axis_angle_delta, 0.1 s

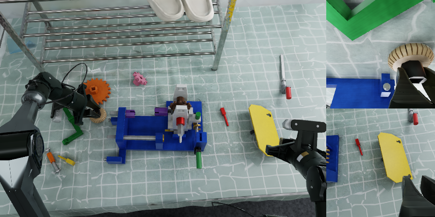R 204 -333 207, 59 -12 -79, -17 -99 3, 19. L 398 218 37, -1 -50 -87, 100 -2 0, 26. Camera -8 -1 899, 43 -1 -90, -5 -100 -1

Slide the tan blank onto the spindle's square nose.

right position: 0.0 0.0 0.0; rotation: 0.41 0.31 -0.86 0.1; gripper: 1.8
left position: -0.2 -0.3 2.1; rotation: 0.02 -0.95 -0.31 1.3; gripper: 2.5
